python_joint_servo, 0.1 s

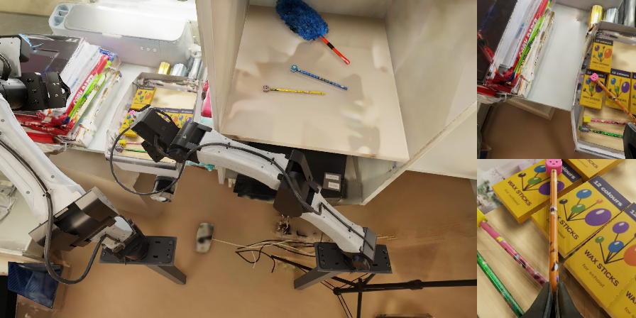R joints 70 144 143 -46 22 14, 279 267 163, 57 48 -67, 70 -71 9, 5. L joints 46 78 113 -88 25 29, 239 454 384, 69 10 -71, 14 -99 0, 98. Camera -161 29 825, 50 0 -87, 3 -100 2
right.servo_j([1.220, 2.508, 2.502, -0.796, 0.377, 0.246])
right.gripper.move(0.005)
left.servo_j([0.796, 1.364, 1.979, -1.528, 0.439, 0.500])
left.gripper.move(0.098)

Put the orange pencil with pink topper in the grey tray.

right.servo_j([1.212, 2.506, 2.482, -0.776, 0.376, 0.262])
right.gripper.move(0.029)
